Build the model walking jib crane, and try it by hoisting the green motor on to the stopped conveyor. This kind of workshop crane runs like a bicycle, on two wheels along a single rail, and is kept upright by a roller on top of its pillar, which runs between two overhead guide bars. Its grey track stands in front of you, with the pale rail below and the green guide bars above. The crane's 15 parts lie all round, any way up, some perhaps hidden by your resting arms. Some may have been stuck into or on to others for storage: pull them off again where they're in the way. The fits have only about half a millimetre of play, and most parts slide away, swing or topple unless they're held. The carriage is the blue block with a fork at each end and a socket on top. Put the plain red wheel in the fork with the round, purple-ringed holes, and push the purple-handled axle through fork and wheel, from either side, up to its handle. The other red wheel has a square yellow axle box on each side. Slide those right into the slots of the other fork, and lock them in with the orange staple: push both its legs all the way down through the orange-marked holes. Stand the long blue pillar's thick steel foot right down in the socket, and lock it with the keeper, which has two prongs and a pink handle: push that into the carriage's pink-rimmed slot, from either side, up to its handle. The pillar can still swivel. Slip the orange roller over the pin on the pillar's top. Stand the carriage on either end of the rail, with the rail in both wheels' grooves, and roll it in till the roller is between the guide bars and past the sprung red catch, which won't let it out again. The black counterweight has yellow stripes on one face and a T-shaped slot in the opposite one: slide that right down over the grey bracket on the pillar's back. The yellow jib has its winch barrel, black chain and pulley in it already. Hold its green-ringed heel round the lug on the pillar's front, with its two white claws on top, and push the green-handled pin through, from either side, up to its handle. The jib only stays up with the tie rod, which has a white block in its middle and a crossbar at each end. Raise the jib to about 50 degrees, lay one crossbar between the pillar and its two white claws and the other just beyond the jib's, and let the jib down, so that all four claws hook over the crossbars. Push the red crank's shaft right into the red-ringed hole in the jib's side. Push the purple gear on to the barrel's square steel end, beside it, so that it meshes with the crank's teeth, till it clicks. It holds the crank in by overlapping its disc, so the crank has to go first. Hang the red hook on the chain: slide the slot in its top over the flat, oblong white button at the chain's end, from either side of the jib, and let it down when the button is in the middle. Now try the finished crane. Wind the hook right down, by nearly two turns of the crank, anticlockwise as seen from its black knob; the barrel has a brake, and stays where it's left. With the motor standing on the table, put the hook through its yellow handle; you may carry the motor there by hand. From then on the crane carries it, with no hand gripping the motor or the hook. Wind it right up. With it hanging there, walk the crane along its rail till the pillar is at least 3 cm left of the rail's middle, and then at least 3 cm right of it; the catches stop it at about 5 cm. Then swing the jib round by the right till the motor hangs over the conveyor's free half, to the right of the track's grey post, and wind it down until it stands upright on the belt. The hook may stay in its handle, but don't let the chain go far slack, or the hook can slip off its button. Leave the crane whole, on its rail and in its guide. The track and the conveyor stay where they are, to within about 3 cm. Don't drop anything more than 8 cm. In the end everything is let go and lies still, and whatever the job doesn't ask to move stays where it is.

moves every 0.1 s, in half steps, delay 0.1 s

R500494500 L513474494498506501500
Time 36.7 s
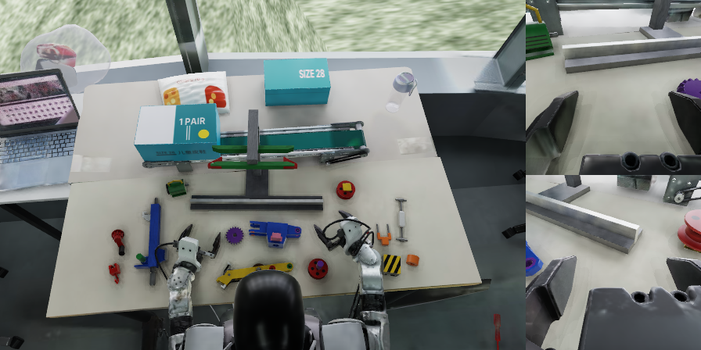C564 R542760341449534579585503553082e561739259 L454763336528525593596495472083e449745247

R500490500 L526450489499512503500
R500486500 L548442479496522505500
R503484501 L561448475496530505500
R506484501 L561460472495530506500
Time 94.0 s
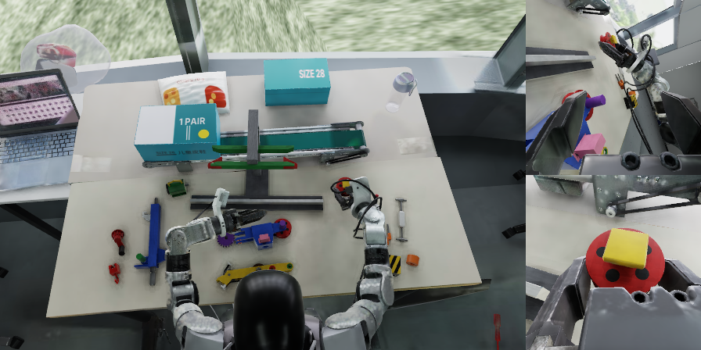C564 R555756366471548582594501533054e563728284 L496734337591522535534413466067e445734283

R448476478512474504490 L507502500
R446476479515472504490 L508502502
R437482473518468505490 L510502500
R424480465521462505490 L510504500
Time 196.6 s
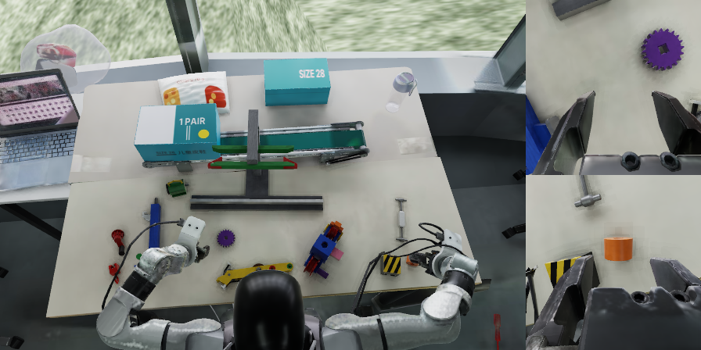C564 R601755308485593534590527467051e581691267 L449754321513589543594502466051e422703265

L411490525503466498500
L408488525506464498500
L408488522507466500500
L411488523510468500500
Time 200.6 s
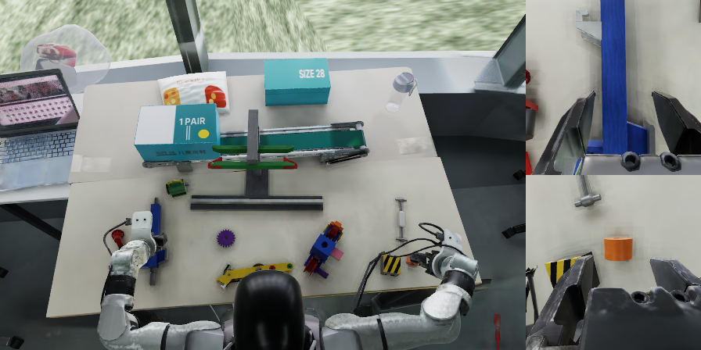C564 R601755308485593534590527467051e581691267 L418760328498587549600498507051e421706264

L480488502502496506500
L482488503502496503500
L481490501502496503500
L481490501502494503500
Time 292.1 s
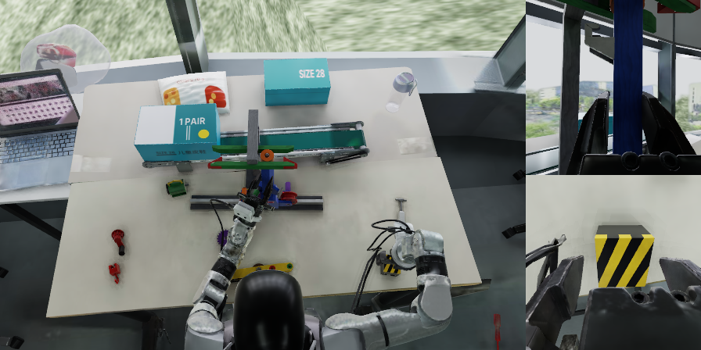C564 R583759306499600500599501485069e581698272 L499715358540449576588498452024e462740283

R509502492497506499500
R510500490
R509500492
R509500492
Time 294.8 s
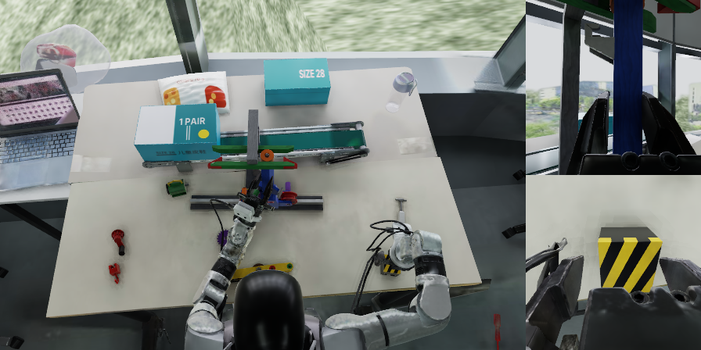C564 R583761306498600500599502485069e581699272 L499715358540449576588498452024e462740283

R514514488498506497500
R512512489498506497500
R510510490
R509508492497504499460
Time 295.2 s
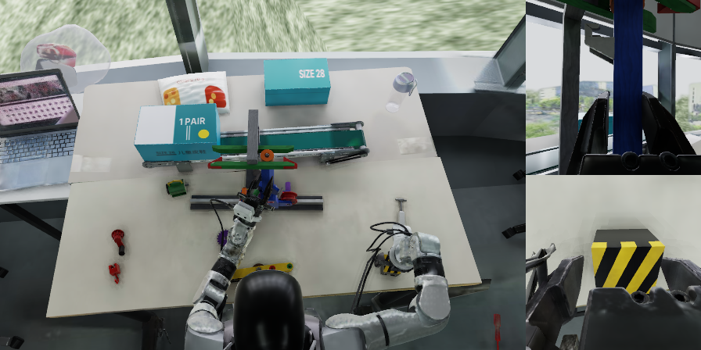C564 R583763306499600501599501484069e581700272 L499715358540449576588498452024e462740283

R510504490497504499460
R510504490496504498460
R509502492497504499460
R510502490497506499460
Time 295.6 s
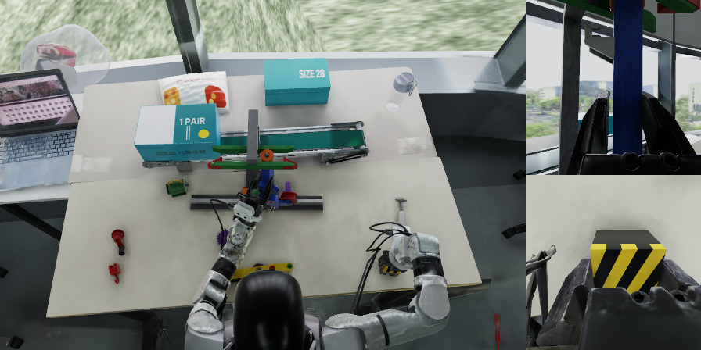C564 R583764306499600500599501485044e581701272 L499715358540449576588498452024e462740283

R509502492497506499460
R509496492
R510490490
R509490492
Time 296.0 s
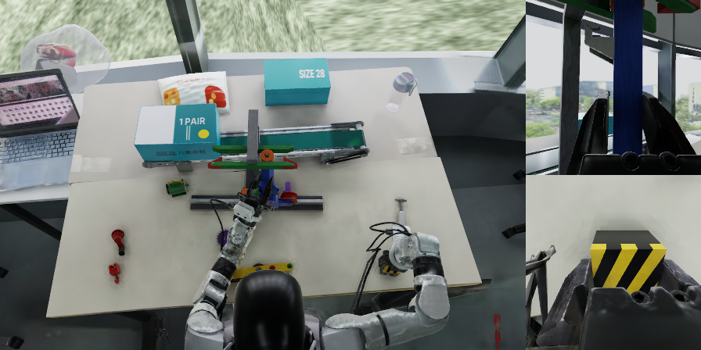C564 R583764305498600500599502484044e581701272 L499715358540449576588498452024e462740283

R510490493
R509494496
R509494496
R511494495
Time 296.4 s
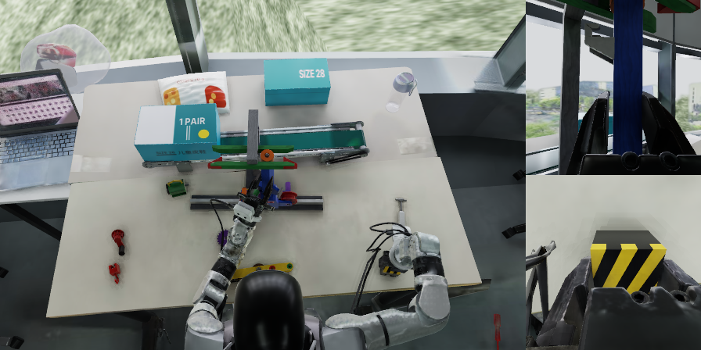C564 R583763305498600499599502484044e581701272 L499715358540449576588498452024e462740283

R509494496
R509494496
R509494496
R509494496
R509494496
R510496498
R512494496
R509496496
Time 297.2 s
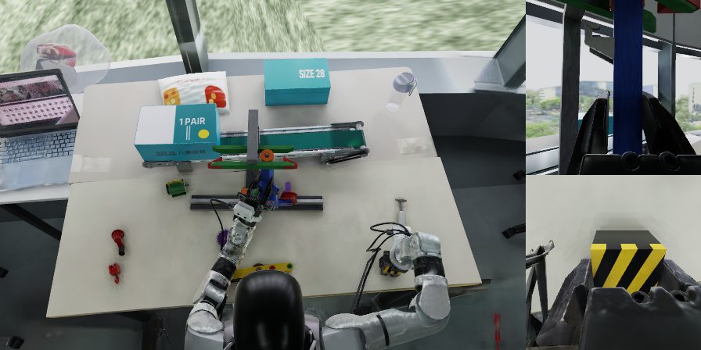C564 R583763305499600499599501484044e581700272 L499715358540449576588498452024e462740283

R507498495
R508498497
R508498497
R508498497
R507498495
R507498495
R507498495
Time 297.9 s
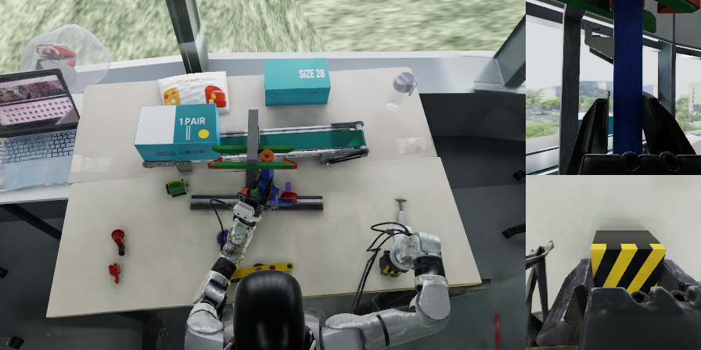C564 R583763305499600499599501483044e581700272 L499715358540449576588498452024e462740283

R508498497
R508498497
R509498496
R507498495
R507498495
R509498496
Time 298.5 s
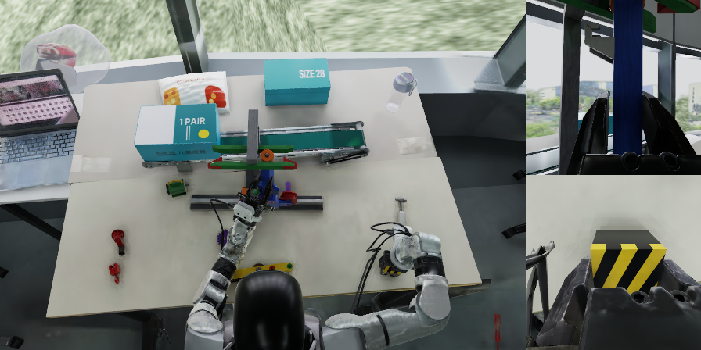C564 R583763305498600499599502483044e581700272 L499715358540449576588498452024e462740283

R509498496
R509498496 L500504500
R509498496 L500506500
R509498496 L498508501500500500524
R509498496 L499506503498500501524
R509498496 L502510503497500502519
R509498496 L503524508491500504500
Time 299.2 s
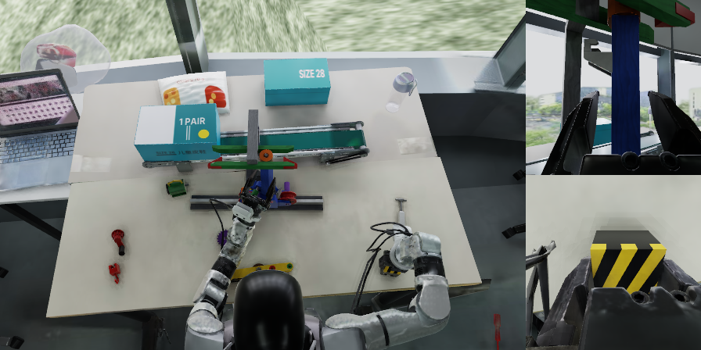C564 R583763305498600499599502483044e581700272 L499713357539445574588499452045e462740283

R507498495 L502524506491500504500
R507500495 L502524506491500504500
R507500495 L502524506491500504500
R505500497 L503524508491500504500
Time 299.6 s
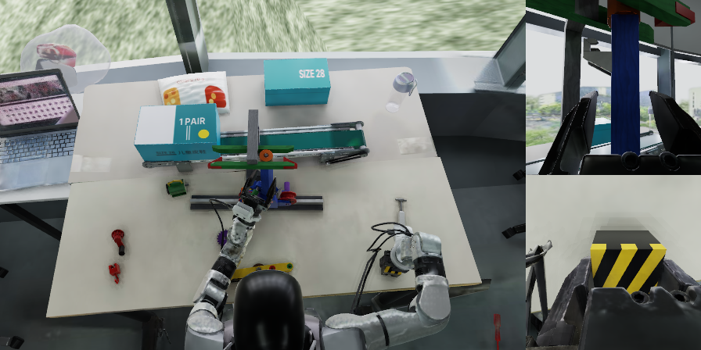C564 R584763305498600499599502483044e581700272 L499713357540445574588499452046e462740283

R505500497 L502524506491500504500
R505500497 L502524506491500504500
R505500497 L502524506491500504500
R505500497 L502526506491500504500
R505500497 L502524506491500504500
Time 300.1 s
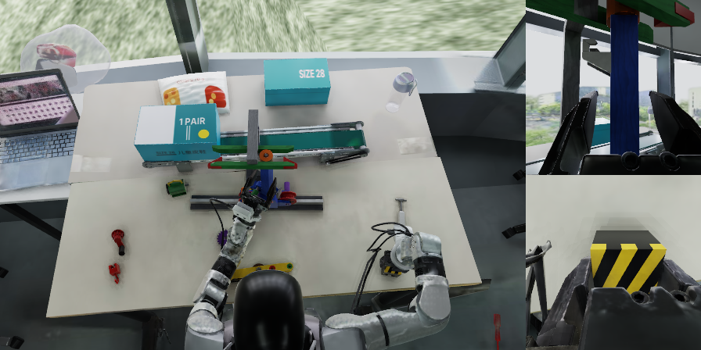C564 R584763305498600499599501483044e581700272 L499713357540446574588499452046e462740283

R505500497 L502520506492500503500
R505500497 L502520506494498502500
R505500497 L501518504494498502500
R503500498 L501516504495500503500
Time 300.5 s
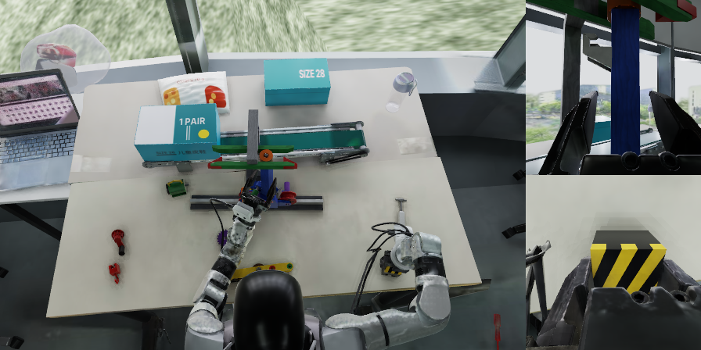C564 R584763305499600499598501483044e581700272 L499714357540446574588499452046e462740283

L502514503
L502514503
L502514503
L501514504
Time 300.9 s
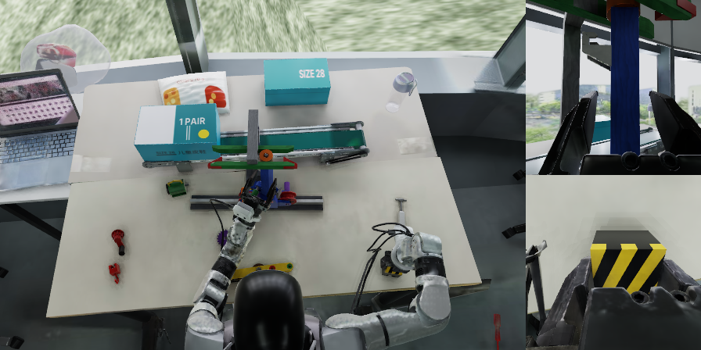C564 R584763305499600499598501482044e581700272 L499714357540446574588499452046e462740283

L501514504494498502500
L501514504494498502500
L502514503
L502516503
L502516503
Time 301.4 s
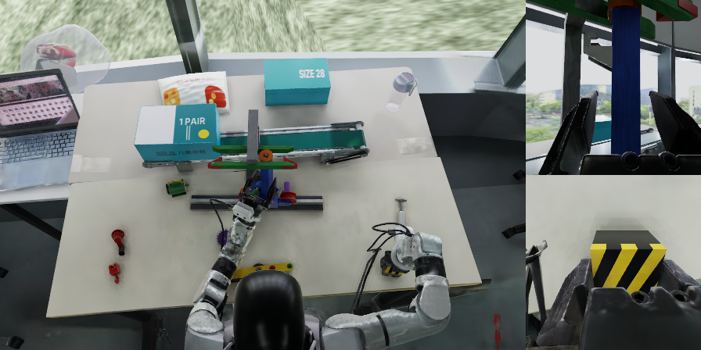C564 R584763305499600499598501482044e581699272 L499714357540446575588498452046e462740283

L502516503
L502516503
L502516503
L502516503
L502516503
L502516503
R492474506504496502490 L499516498
R482448510511492505490 L497516492
R459442526522484511490 L495512486
R437452539531478517490 L494510485
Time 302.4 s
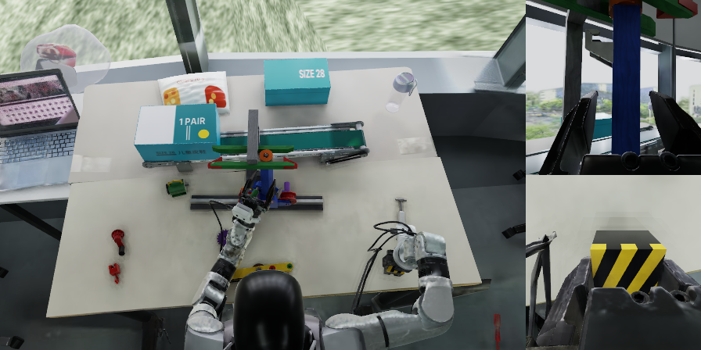C564 R584757305499600502599502484044e581697270 L498715356540447575588498452046e461741282

R424462545536474521490 L492510481
R423462551539474521490 L491512477
R423462554541474520490 L489512471498502504500
R423460554541474520490 L490512468498504504500
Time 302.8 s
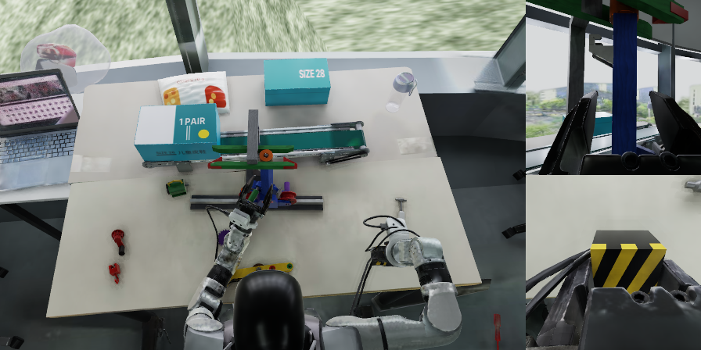C564 R574752310488597519599513499044e581690266 L496716352540448575588498452046e458742278

R424460552541474520490 L496514469496506508500
R423456554542474522490 L501516473494508509500
R423456554542474522490 L506518481492510510500
R423456554542474522490e505520494 L508518487491510508500
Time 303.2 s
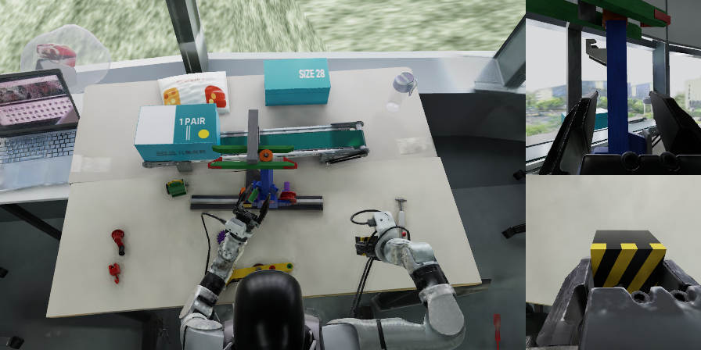C564 R562747317474590536596521516044e581687264 L495717347545450574586501449046e454743274

R424456552544474521490e512544496 L508520490491510508500
R432454550544474518490 L508522490490510510500
R433450551545474515490 L508522490491510511500
R434454548543474516490 L508522490491510511500
